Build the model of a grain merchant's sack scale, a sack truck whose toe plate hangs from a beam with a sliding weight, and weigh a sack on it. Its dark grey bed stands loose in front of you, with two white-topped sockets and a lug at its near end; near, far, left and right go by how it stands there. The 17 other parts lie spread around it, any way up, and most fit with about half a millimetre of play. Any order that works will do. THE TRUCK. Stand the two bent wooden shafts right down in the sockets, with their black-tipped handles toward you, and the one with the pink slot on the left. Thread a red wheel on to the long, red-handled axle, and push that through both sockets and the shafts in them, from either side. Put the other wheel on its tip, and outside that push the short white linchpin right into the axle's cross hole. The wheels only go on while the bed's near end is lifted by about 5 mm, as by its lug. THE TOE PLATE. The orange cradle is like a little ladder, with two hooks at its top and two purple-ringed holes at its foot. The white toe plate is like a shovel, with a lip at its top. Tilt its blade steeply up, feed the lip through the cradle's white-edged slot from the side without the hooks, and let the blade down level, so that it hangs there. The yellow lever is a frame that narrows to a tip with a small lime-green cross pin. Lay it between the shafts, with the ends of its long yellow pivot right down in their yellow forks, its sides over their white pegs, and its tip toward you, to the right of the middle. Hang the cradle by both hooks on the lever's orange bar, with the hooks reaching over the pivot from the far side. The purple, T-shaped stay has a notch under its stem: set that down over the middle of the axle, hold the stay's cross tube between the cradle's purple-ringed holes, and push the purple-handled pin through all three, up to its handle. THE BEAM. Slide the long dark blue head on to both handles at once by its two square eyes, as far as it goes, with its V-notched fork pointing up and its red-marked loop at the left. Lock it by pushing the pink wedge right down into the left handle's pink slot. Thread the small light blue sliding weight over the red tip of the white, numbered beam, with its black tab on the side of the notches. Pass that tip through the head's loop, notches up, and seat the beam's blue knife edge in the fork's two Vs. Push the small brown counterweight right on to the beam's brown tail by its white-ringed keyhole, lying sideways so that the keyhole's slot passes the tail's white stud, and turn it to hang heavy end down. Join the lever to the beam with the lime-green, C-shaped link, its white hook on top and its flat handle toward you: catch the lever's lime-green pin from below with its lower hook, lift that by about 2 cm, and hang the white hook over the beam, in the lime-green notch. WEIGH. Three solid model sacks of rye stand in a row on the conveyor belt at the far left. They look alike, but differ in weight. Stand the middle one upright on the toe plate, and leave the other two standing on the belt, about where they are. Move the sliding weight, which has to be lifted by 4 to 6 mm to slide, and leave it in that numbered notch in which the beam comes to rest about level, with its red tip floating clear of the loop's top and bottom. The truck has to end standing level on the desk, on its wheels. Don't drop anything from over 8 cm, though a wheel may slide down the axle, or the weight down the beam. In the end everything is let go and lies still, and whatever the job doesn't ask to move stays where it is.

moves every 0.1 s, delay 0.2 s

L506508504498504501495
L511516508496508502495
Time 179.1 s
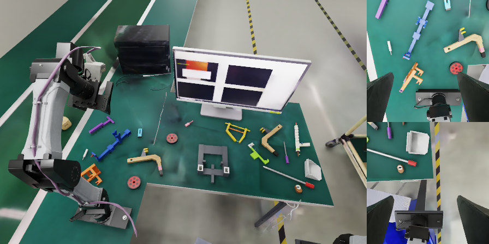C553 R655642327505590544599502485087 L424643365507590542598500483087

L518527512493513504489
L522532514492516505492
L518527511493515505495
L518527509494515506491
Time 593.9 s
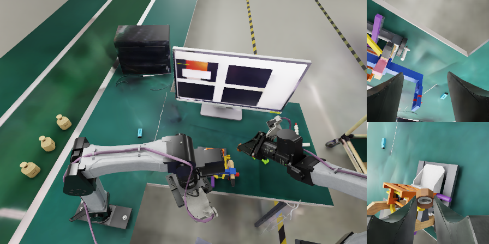C553 R559685356439542567569570520022 L503670314511599496411508455059

R479467476501496518490 L512474507485497482500
R480465475501495519490 L514471509485498480500
R483467476501495518490 L513472509487498481500
R484467473500494518490 L514470512487498480500
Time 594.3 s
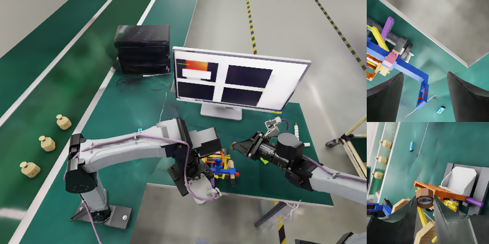C553 R550675352430526567555579527022 L505667319523596482416510447059

R485466470500494519490 L515469516487498478500
R487470473499494516490 L514471515489499479500
R491472474498494515490 L513470518489500479500
R493473476499495514490 L513467521489500477500
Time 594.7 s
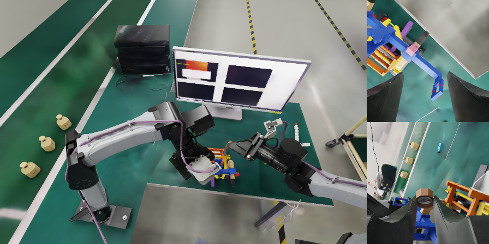C553 R543666346423510563539586534022 L508662326539588473422516439059

R496478479499495511490 L512472519491500479500
R499486483498497507490 L512474520492500479500
R502491488498498505490 L512473523492500478500
R503492490499499504490 L510475521493500480500
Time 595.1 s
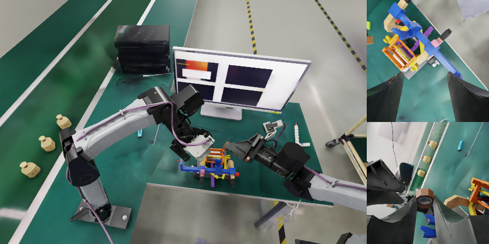C553 R540661343420502560529589535022 L511655334555577468428524435059

R503492491499499503490 L512474523494501479500
R503493491499499503490 L515472525495501477500
R503493491499499503490 L513475522496501479500
R502494493 L519487506496502485500
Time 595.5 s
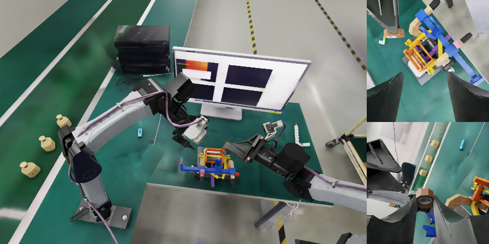C553 R540661342420502560528590535022 L515650344570563467437534431059

R501496496 L526496494496502489500
R501499498 L526507488494502494500
L521513485492501498500
L512509489493501499500
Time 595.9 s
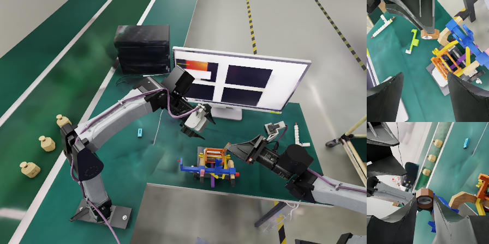C553 R540659340419500559526590535022 L522647348579553468442545432059

L508510490493500501500
L508510490495500500500
L509510490496500500500
L506510490496500501500
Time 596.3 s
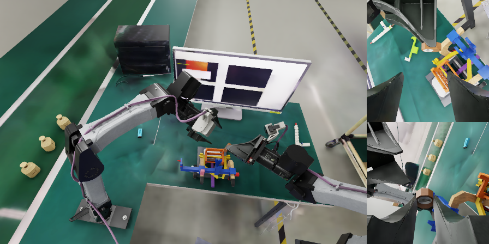C553 R540659340419500559525590534022 L528649345580550466443544431059

L505508493497500501500
L505508494497500501500
L505509494
L505510495497499501500
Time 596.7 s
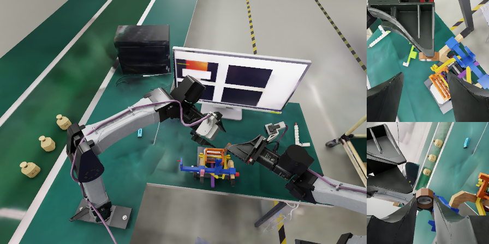C553 R540659340419500559525590534022 L530650343580549465443543430059

L503510496497499502500
L500508498498499502500
L499507499
L499507499
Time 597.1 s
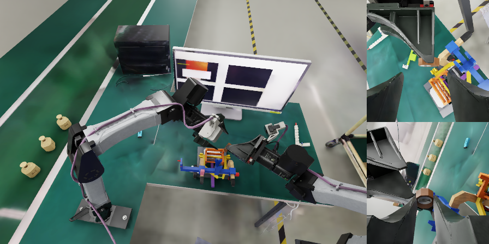C553 R540659340419500559525590534022 L532651341580549465443543430059

L499506499
L499506499
L500505499
L500503499
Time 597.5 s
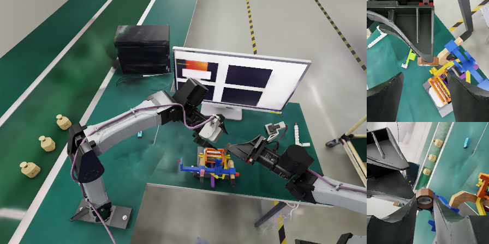C553 R540659340419500559525590534022 L532652341580549465443542430059

hold
hold
hold
hold
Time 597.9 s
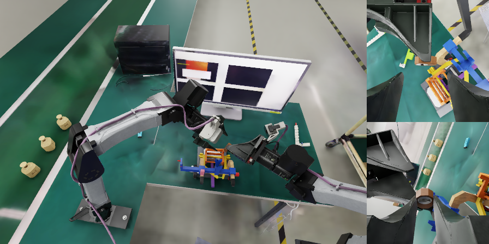C553 R540659340419500559525590534022 L532653341579549465443541429059

L505504499
L508507499500502499500
L507509498
L507511499
L507510498
L507509498
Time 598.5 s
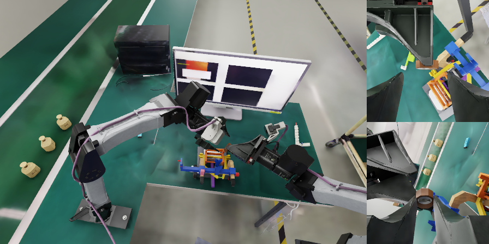C553 R540659340419500559525590534022 L534655341580549464442542430059

L505507499
L504507500
L505508500
L506509500
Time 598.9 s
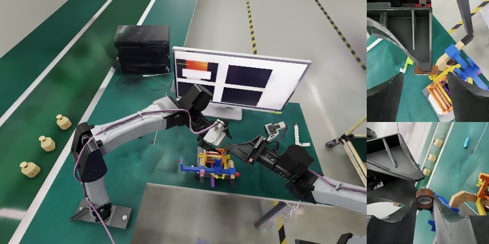C553 R540659340419500559525590534022 L536656340579548463442542430059

L505509500
L503507501
L501505502
L501503502
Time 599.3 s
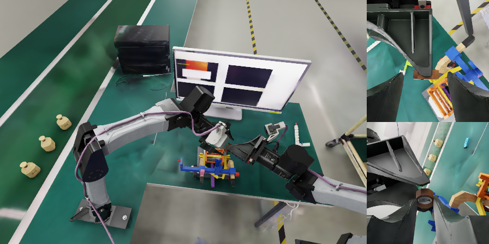C553 R540659340419500559525590534022 L537658339579548463442542430059

L501503502
L500503502
L500502502
hold
hold
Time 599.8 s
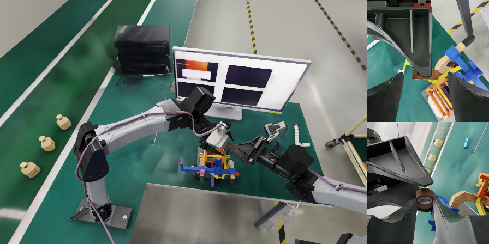C553 R540659340419500559525590534022 L538659340579549463442542430059

hold
hold
hold
L500500500500500500460
L500500500500500500460
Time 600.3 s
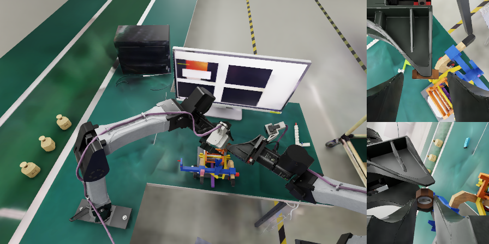C553 R540659340419500559525590534022 L538659340579549463442542430059

L500499500500500500460
L500499501500500500469
L500499501501500500469
L500499501501500500469
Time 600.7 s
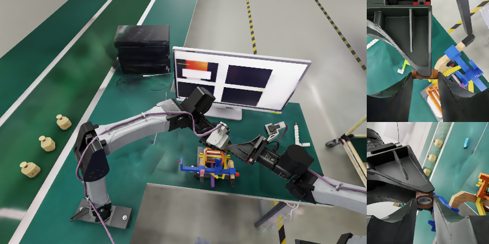C553 R541659340419500559525590534022 L537659340579549463442541430032

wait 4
R500500500500500500514
R500500500500500500514
R500500500500500500512
L502495500
L501494499
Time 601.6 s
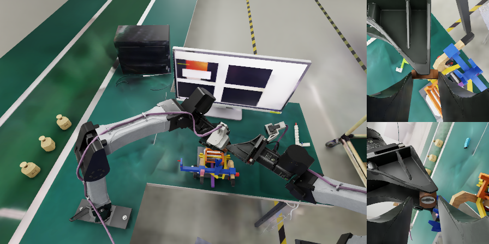C553 R541659340419500559525590535035 L537660340578550464441540430032

L501494499
R508500499 L501495499
R516499497 L501495499
R523498495 L501496499
R526498495 L500497499
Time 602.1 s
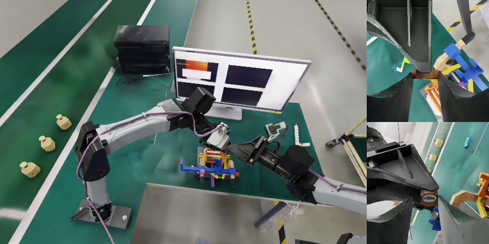C553 R542658338419500558525590535035 L537660340579550464442541430032

R526502492 L500497499
R524505488 L500497498
R524506486 L500498499
R523506487 L500498499
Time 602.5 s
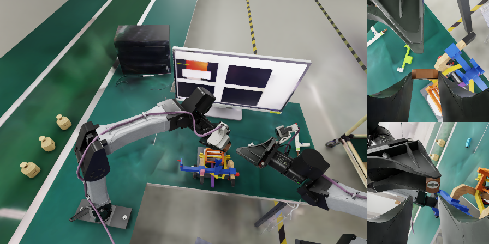C553 R550656334419498558524590536035 L538660340579550464442541430032

R520506489 L500498498
R517507492 L500498498
R511508497498501498500 L500498498
R510508499498501498500 L500498498
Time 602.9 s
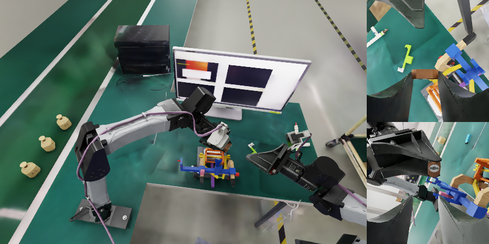C553 R556656329419497558523590537035 L538659340579550464442541430032

R509508499498501498500 L500498499
R510508498498502498500 L500498499
R509508498498502498500
R510508499498502498500
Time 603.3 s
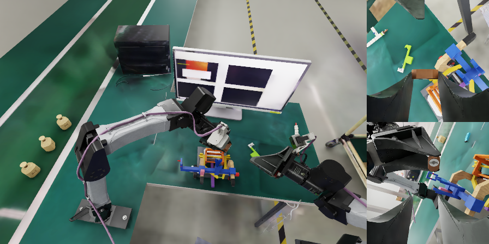C553 R558656327418497558523590537035 L538659340579550464442541430032

R510509500498501498500
R508508501498501498500
R505508502498501498500
R503508502497501498500
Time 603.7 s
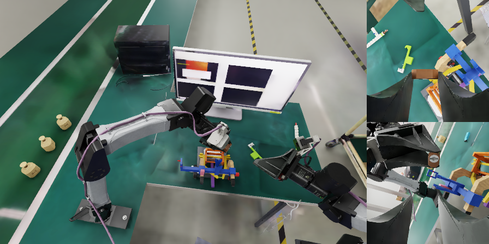C553 R561656325419497558523590537035 L538659340579549464442541430032

R503509504497501498500
R502508504498501498500
R502508504498502498500
R502508504498502498500
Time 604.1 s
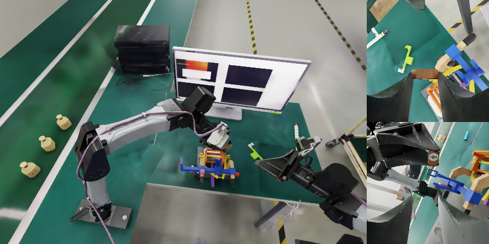C553 R561656325418498558523590537035 L538659340579549463442541430032

R502508504498502498500
R502505503
R501504502
R500503502
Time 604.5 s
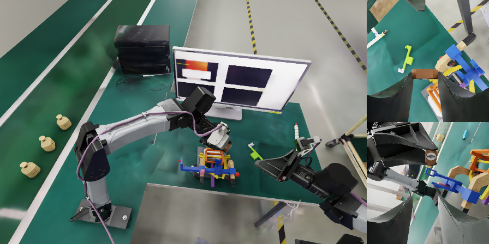C553 R561657325419499558524590535035 L538659340579549463442541430032

R500502501
R500502501
R500502501
R500502501
R500502501
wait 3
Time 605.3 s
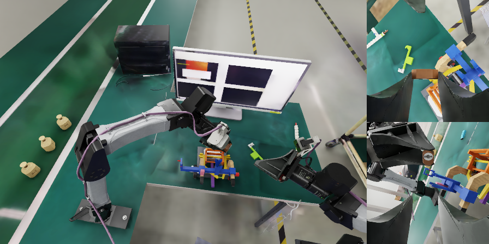C553 R561658325419500559525590535035 L538659340579549463442541430032

hold
R500502507502501496500
R500505514503502492500
R502507526506504485500
R503499534510504483500
R505495539514503481500
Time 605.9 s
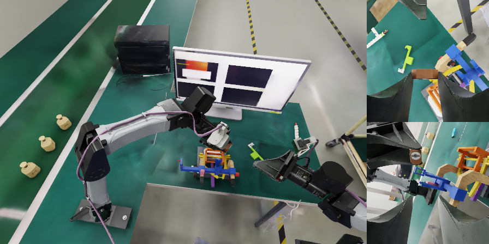C553 R562665328421511560535589530035 L538659340579549463442541430032

R507497539514503479500
R509501539513501477500
R511500539513500476500
R514500540513499476500
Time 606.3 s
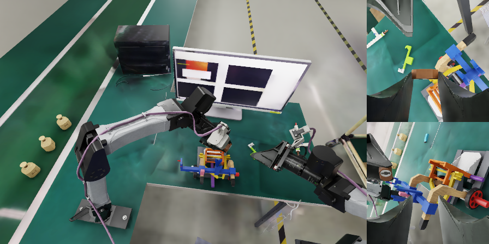C553 R566670340428526564557576532035 L538659340579549463442541430032

R516500539513498476500
R518501539512497476500
R520502539511496476500
R522503538510494476505
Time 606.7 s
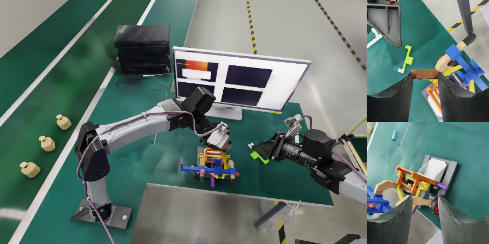C553 R573675351437543565575556535035 L538659340579549463442541430032

R524503537510493476505
R516497527509494483500
R517496526508493483500
R521499528506492482500
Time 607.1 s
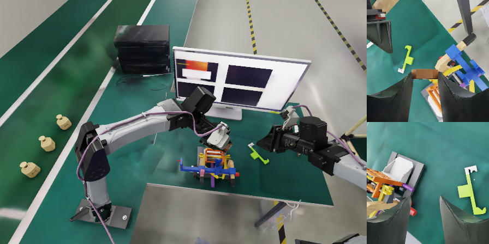C553 R582681360447557563585536540039 L538659340579549463442541430032

R516497526506494486500
R519499525506492485500
R522501525504490483500
R519498523505492487500
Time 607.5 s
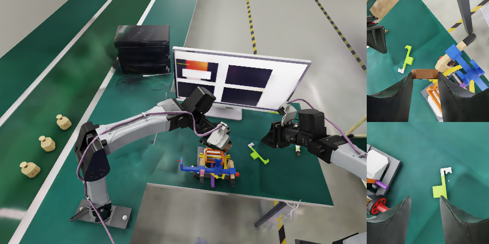C553 R589684365454566559587521545039 L538659340579549463442541430032

R521499524504490486500
R524501523502488484500
R519498523504490487500
R522501522503489487500
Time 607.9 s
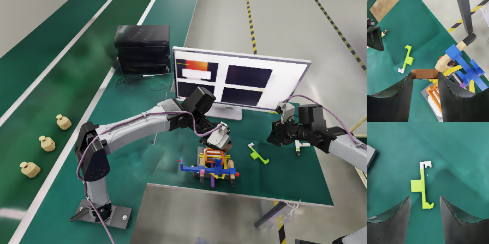C553 R598688370462576553586507551039 L538659340579549463442541430032

R526502520501487485500
R522499520502489489500
R525502520502487488500
R528503519500485487500
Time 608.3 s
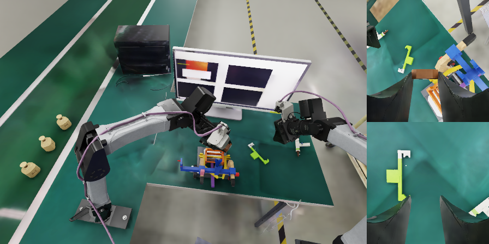C553 R606692373468582547582499558039 L538659340579549463442541430032

R523501518501487490500
R526503518500486490500
R529504516498483489500
R523502517500486491500
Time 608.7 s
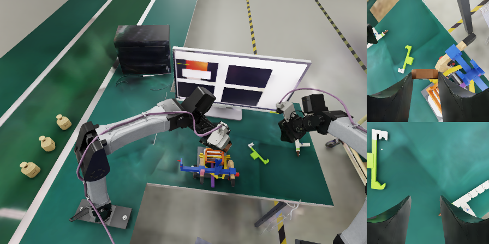C553 R616696376474589538573492568039 L538659340579549463442541430032

R526505516499484492500
R530506512497482491500
R524503513499485494500
R527506512498483494500
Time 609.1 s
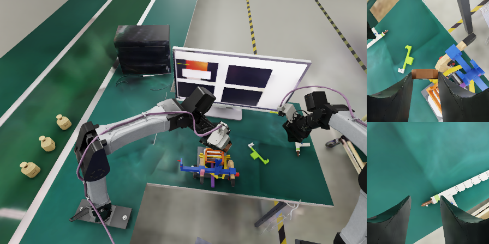C553 R626699377479594526561492579039 L538659340579549463442541430032

R527505510497481495500
R523505511498484496500
R522505510499485497500
R518504507499485498500
